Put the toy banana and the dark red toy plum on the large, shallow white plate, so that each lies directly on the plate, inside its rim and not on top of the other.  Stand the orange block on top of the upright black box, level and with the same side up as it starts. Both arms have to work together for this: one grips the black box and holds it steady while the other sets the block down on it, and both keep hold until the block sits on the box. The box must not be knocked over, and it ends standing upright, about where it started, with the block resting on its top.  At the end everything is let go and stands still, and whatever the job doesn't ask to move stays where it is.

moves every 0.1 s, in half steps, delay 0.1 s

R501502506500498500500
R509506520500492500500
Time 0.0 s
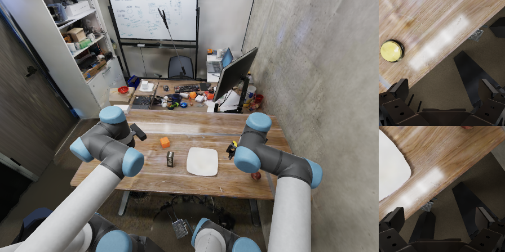C548 R557664340501600502573500431085 L433664347499600499570500428085

R519512542500482500500
R532522569500468500500
R545534598498456499500
R557550625497444501500
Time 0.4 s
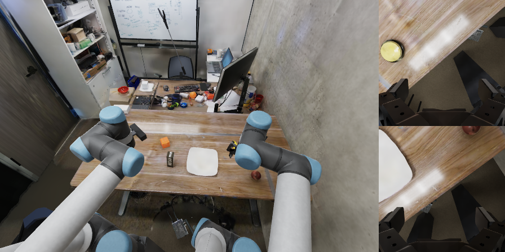C548 R560665346501600502578500438085 L433664347499600499570500428085

R567568647497434501500
R573586663497426501500
R579608673497418501500
R579628680497414501500
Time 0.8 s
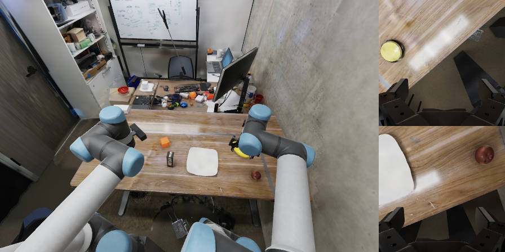C548 R568674364501600501592499462085 L433664347499600499570500428085

R579646680497410501500
R575662676499410502500
R571674666499412502500
R564680652499416502500
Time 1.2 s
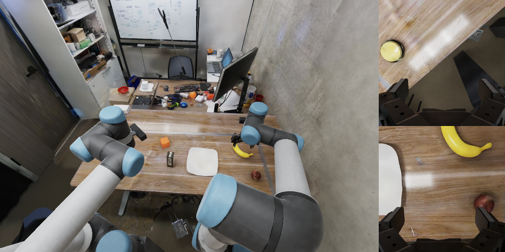C548 R577688383501600500600499494085 L433664347499600499570500428085

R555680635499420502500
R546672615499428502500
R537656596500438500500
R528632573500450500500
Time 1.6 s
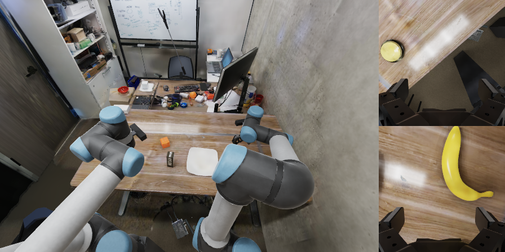C548 R585711401500600500595500530085 L433664347499600499570500428085

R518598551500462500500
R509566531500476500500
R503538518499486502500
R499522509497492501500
